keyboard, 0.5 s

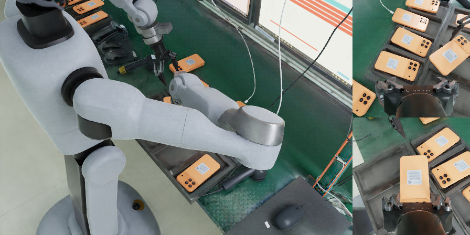R 0 978 819, -9 92 38, 99 5 12, 77. L -16 940 1000, 36 91 -22, -47 -2 -88, 98. Camera 1063, 0 77 64, 100 0 0

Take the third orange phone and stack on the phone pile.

R> a1 f2 w30 i2 q19 x41 L> a13 r9 s55 e18 l2
